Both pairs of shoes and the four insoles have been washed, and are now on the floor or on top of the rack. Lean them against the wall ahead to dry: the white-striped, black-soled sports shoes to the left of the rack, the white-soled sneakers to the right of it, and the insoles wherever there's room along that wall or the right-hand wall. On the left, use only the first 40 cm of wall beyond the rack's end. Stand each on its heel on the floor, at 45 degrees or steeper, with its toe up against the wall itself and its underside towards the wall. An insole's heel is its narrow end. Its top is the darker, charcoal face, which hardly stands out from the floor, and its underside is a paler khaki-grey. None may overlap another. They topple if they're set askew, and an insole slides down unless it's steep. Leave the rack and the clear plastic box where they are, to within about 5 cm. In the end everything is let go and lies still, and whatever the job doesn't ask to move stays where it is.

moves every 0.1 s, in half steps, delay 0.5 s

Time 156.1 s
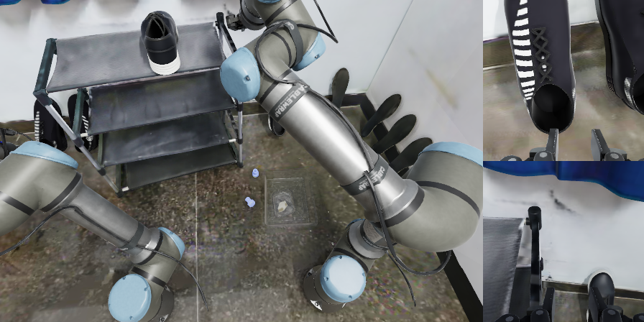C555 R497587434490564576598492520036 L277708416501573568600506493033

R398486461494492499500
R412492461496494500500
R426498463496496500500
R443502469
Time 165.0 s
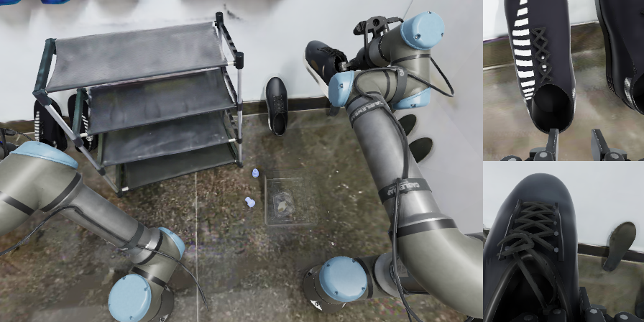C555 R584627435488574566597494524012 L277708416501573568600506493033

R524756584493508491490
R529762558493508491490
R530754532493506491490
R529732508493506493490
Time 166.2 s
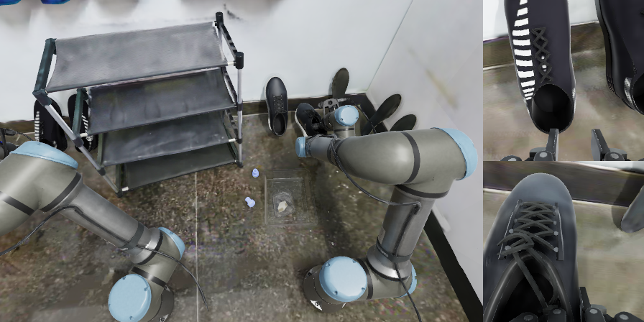C555 R594727460502580560598485516012 L277708416501573568600506493033

hold
hold
R500508498
R500516498502500500490
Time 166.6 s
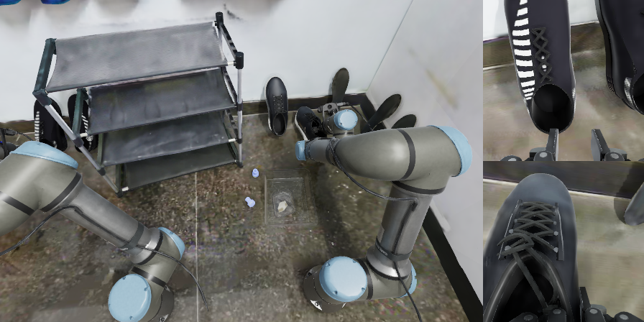C555 R594729460503580560598485516012 L277708416501573568600506493033

R500522498
R500522498504500502490
R500520498
R502520498
R500512500
R500506500
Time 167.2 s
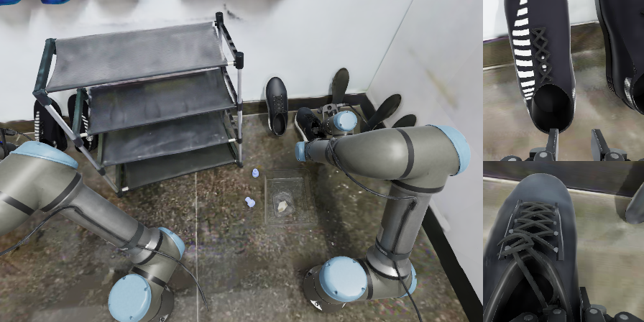C555 R595731460502579561598485515012 L277708416501573568600506493033

R500500500502500502522
R500500500502500502522
R500500498502500502522
R500502498500502500511
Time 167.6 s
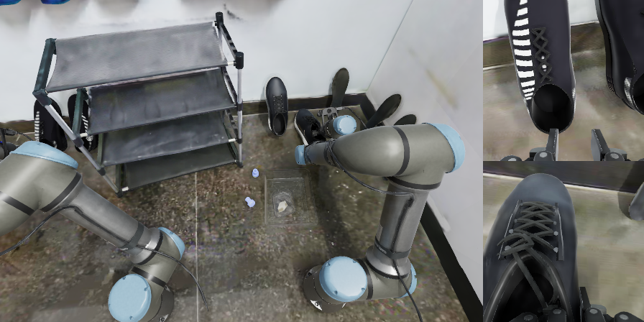C555 R595734460502579561598486515012 L277708416501573568600506493033

R500504496490500499500
R500504496480500496500
R499504494468498494500
R501504494465500494500
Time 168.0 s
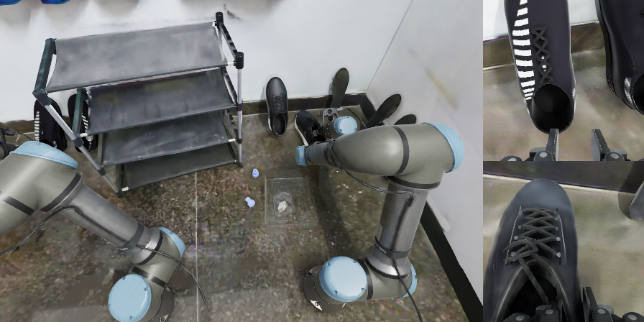C555 R595734460501578562598487515034 L277708416501573568600506493033

R499502494461500493500
R501500494461500493500
R501500494461500493500
R500502496461500493500
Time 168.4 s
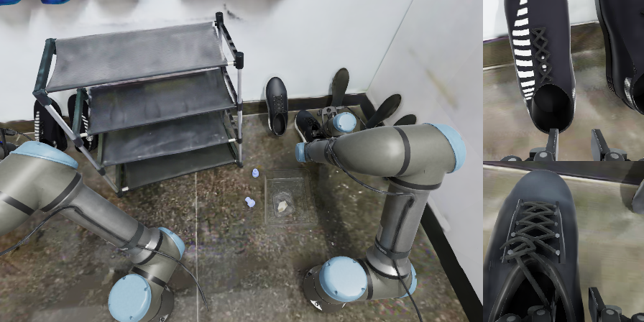C555 R595735459503585553598486516034 L277708416501573568600506493033

R501506494461500493500
R501506494461500493500
R501504494464500496500
R500504496470500496500
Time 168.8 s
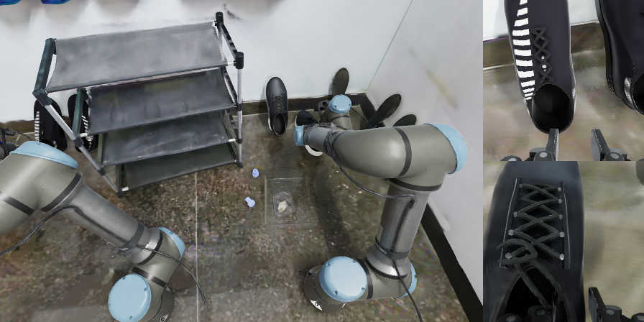C555 R595736458507595530597487520034 L277708416501573568600506493033

R500502498484500498466
R500502500494500499466
R500502500500500500468
R498502502500500500483
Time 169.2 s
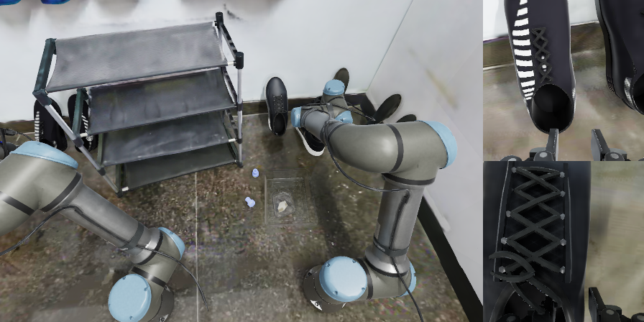C555 R595737456511599505596488523034 L277708416501573568600506493033

R498502502500500500486
R498502502500500500486
R498482502510502501486
R498462504520502502490
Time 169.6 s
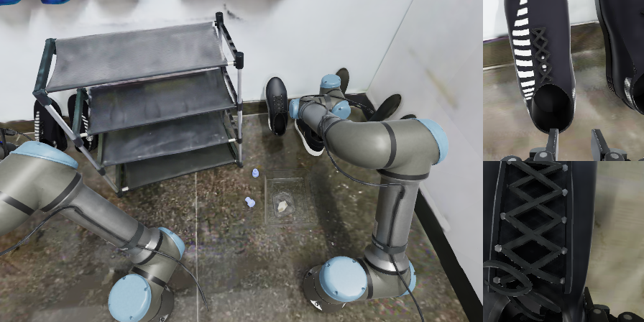C555 R596737456512599498596489524015 L277708416501573568600506493033

R497454510534504504490
R496462518540504505490
R496472520544504505490
R493474521544504505490
R495474524544504505490
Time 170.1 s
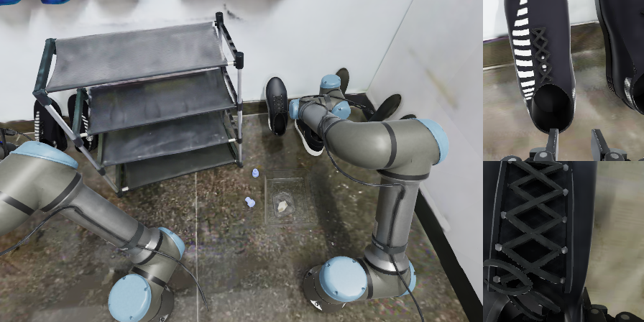C555 R595735456512599502597488523014 L277708416501573568600506493033

R493476525543506507490
R494474530544506505490
R492476531544506505490
R494478530538504505490
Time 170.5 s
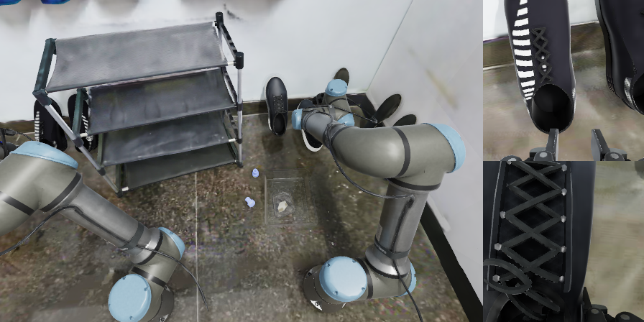C555 R595730459510596527597485517014 L277708416501573568600506493033

R495486524530502504490
R498490518522502503490
R498490516518502502490
R499492512514502504490
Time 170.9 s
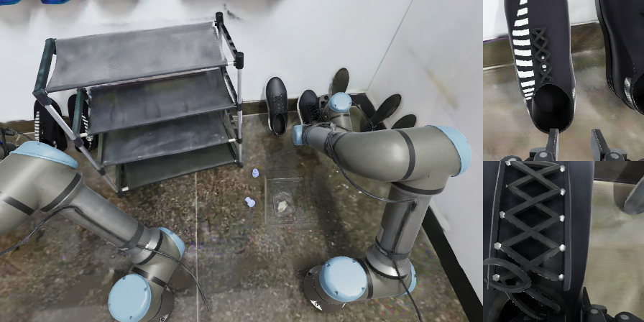C555 R594725464508585552598485510013 L277708416501573568600506493033

R497494512512500501490
R497494512512500501490
R496494514512502501490
R499494512512502501490
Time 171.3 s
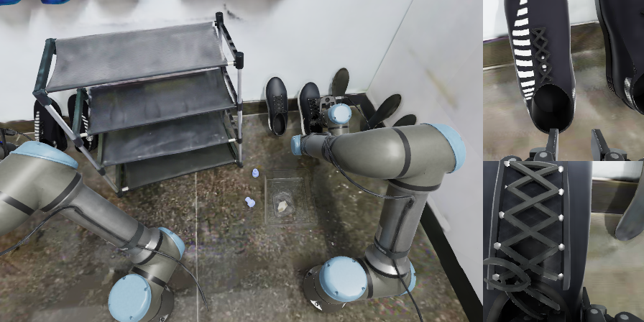C555 R593723468507576565599486506013 L277708416501573568600506493033

R499496510510502501490
R499496508510500501490
R497494508508500501490
R497496508508500501490
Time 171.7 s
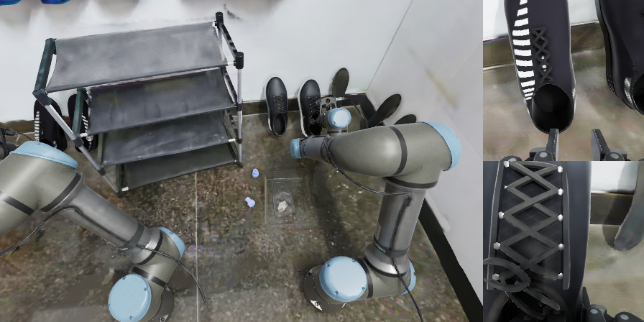C555 R593722470507571570599486504013 L277708416501573568600506493033

R497496508508500501490
R499498506506500501490
R500496504506500501490
R500496504
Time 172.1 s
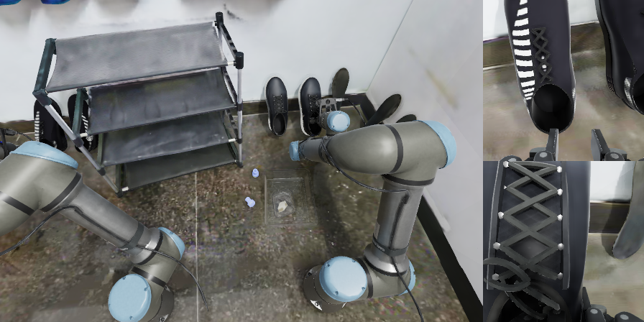C555 R592721472507567574599487503013 L277708416501573568600506493033

R499496506506502501490
R499496506506502501490
R499494508508502503490
R499496506506500503490
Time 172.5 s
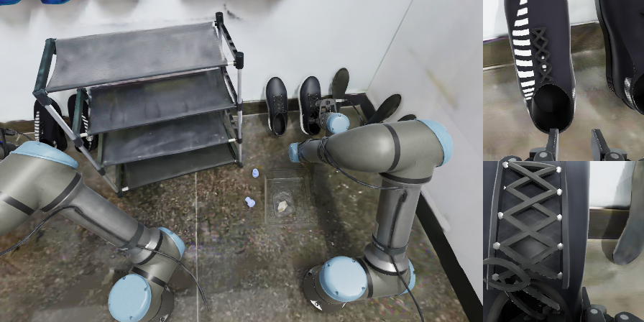C555 R592721473507564576599487502013 L277708416501573568600506493033

R499498506506500501490
R499496506506500501490
R499494506506500501490
R497496506506500501490
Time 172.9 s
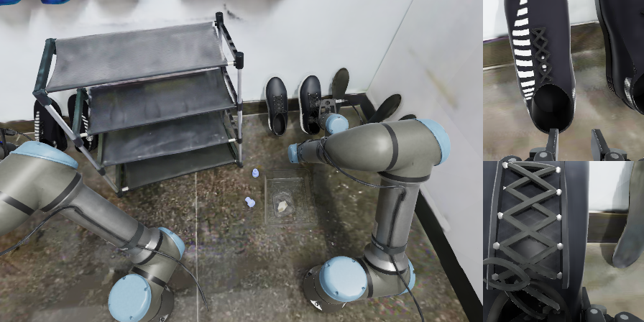C555 R592720474508561579599487501013 L277708416501573568600506493033

R500496504
hold
hold
hold
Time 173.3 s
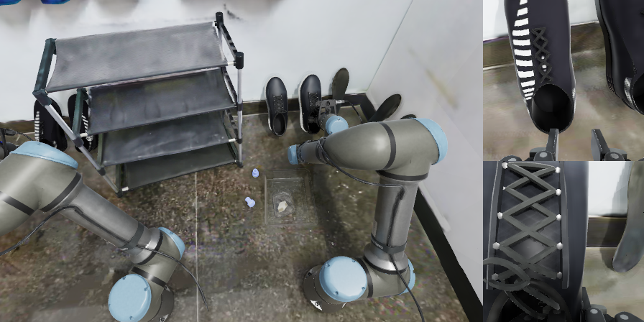C555 R592720474507559580599488500013 L277708416501573568600506493033

R499502506502500502490
R499508512504500502490
R498512518
R498512518504500502490
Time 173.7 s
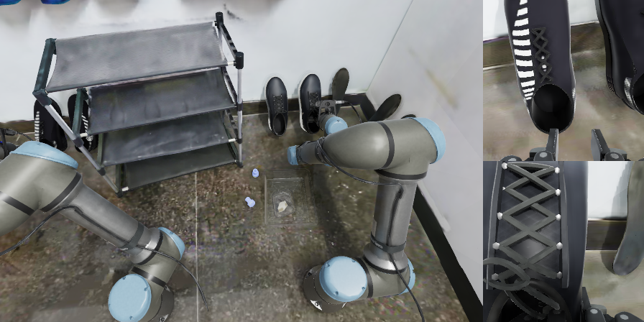C555 R592720475507558581599488500013 L277708416501573568600506493033

R498512518506502503490
R500514516505502505490
R500512516
R498510516504500502490
R499506510
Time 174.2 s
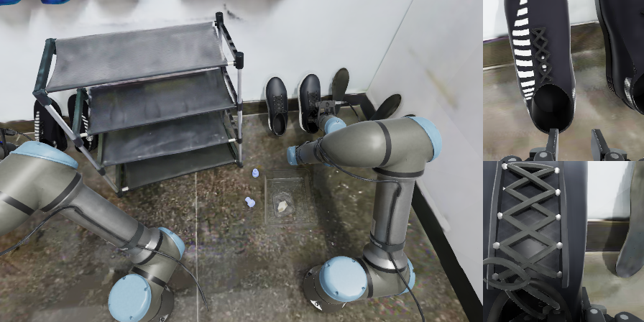C555 R591722477507557582599489500013 L277708416501573568600506493033

R500504504
R500500500500500502522
R500500500500500502522
R500500500500500502522
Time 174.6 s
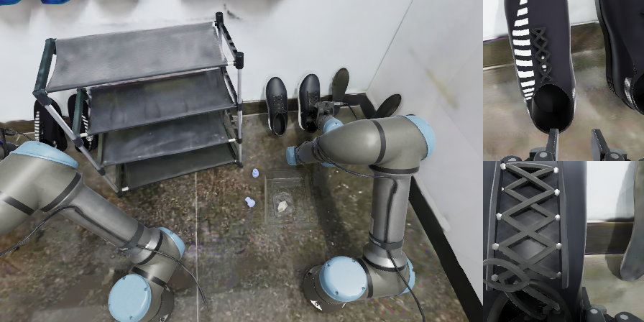C555 R591724480506554584600491499013 L277708416501573568600506493033

R500500500500500500511
R499492490
R498486480
R497480473
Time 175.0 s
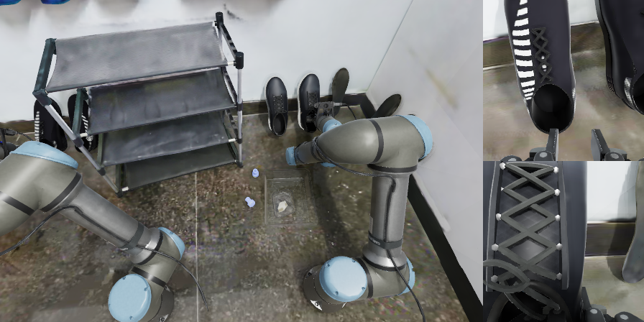C555 R591725480506554584600491498023 L277708416501573568600506493033

R497480473
R497480473
R497480471
R497480471
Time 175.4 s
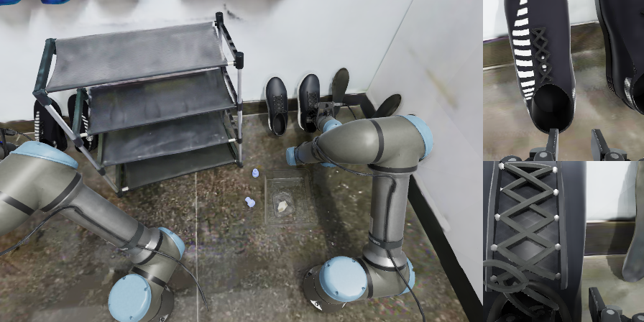C555 R591724479506554584600491498035 L277708416501573568600506493033

R497480471
R497482475
R497482475
R497482473
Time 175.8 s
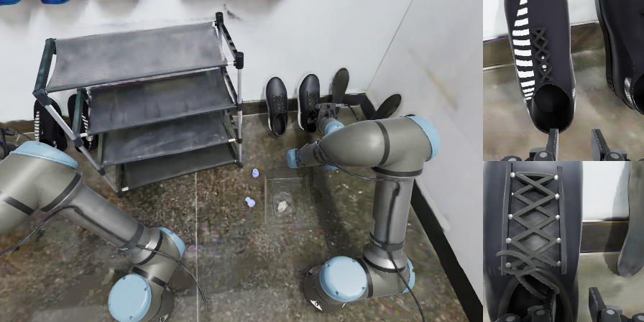C555 R591721474506554584600491498035 L277708416501573568600506493033

R497480471
R497480473
R497482475
R497484475 L500500500500500498540
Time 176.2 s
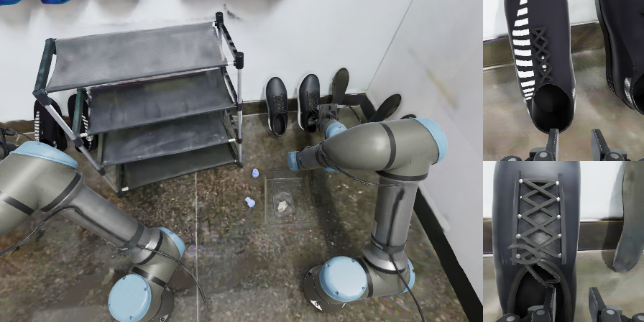C555 R590718469506554584600491498035 L277708416501573568600506493033

R497484475 L500500500500500498540
R497484477 L500498500500500500540
R498486480 L498500500500500500540
R498488480 L498500500500500500531
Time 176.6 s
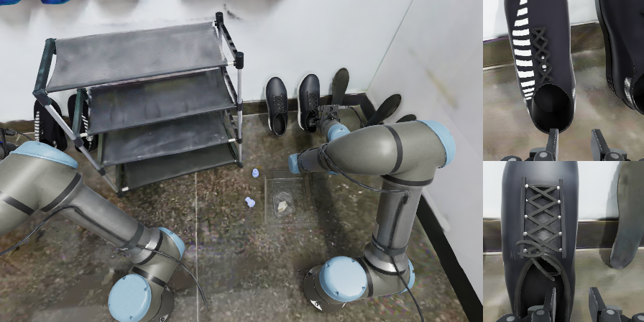C555 R590714465506554584600491498035 L277708416501573568600506493033

R498488482 L500500500500500500519
R498490486 L500500500500500500507
R497490488500500500540
R499492488500500500540
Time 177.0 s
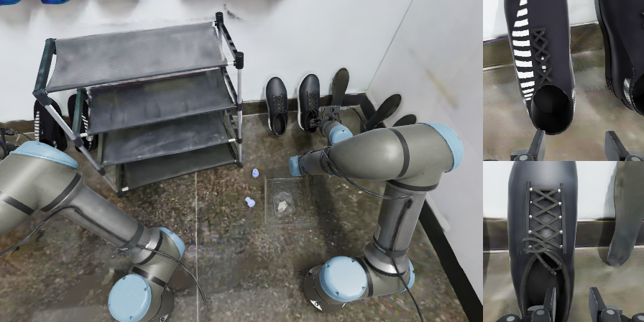C555 R590712460506554584600491498035 L277708416501573568600505493069

R499492488500500500540
R499494488500500500539
R499494490500500500525
R497494490500500500512
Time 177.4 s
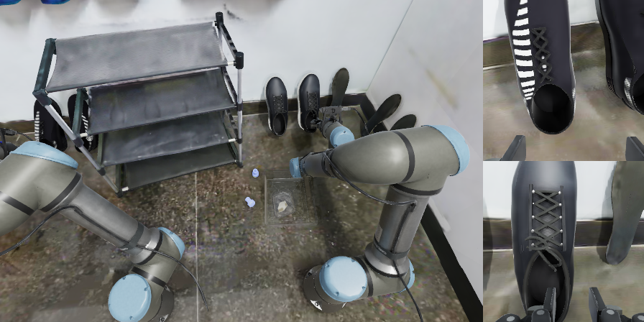C555 R589710458506554584600491498036 L277708416501573568600505493088

R499494492
R499496492
R499496494
R499496494
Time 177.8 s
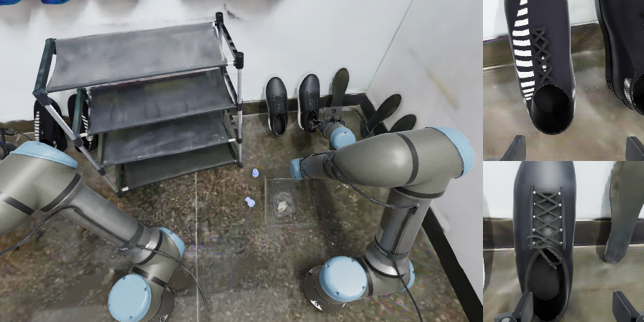C555 R589709456506554584600491499088 L277708416501573568600505493088

R499496494
R499496494
R499496494
R499496494
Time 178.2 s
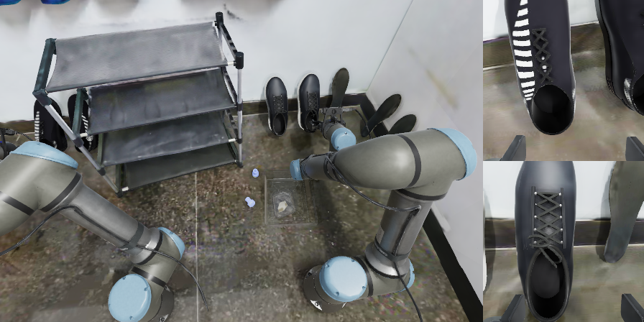C555 R589708455506554584600491499088 L277708416501573568600505493088

R501498494
R499498494
R499496494
R499496494
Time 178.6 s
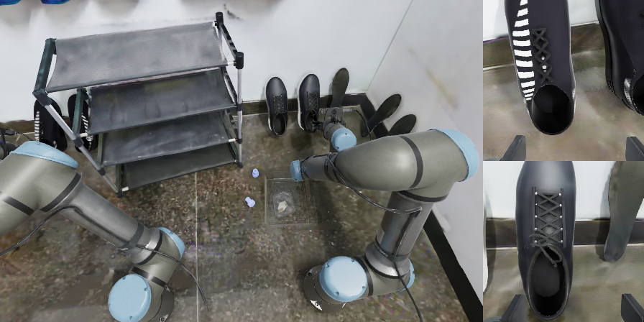C555 R589707454506554584600491499088 L277708416501573568600505493088

R501496494
R498498496
hold
hold
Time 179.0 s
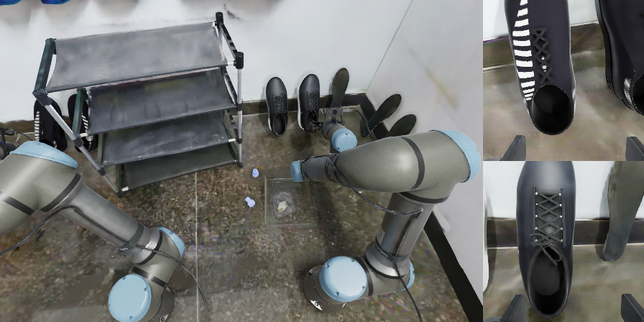C555 R589707453506554584600491499088 L277708416501573568600505493088

hold
hold
hold
hold
